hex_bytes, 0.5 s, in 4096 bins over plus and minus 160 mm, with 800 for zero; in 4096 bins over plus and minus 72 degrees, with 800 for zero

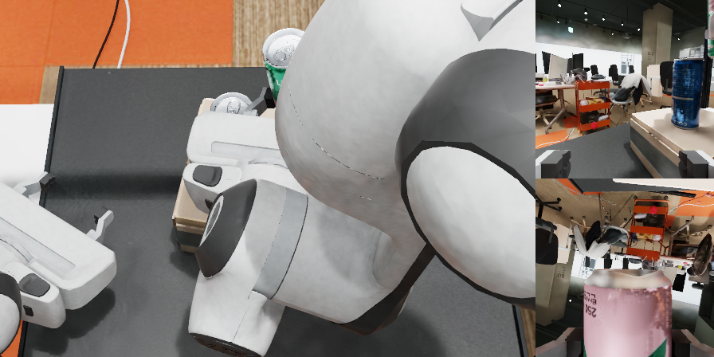R 33 711 503, 25 1 97, -95 17 25, 52. L -234 850 457, 54 16 83, 84 -1 -54, 76. Camera 1000, 0 87 50, 100 0 0

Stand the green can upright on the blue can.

7369E08637667F489865C800800800800800800003
